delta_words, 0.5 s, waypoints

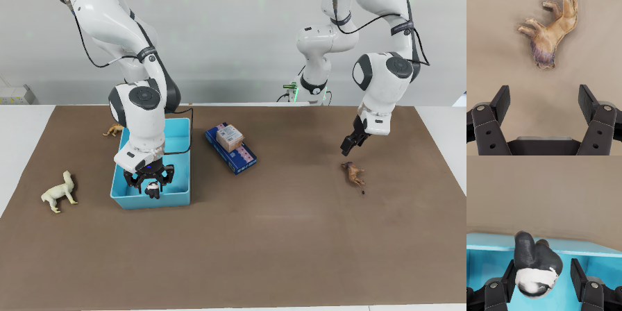R -237 769 423, -14 98 -16, -96 -17 -20, 60. L 443 777 599, 0 100 -2, -81 -1 -58, 75. Camera 873, 2 81 59, 100 -3 0

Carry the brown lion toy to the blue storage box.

R right 3 up 71 away 13 tipaway 1 tipright 2 L right 17 down 56 near 19 tipaway 1 cw 1 close 1
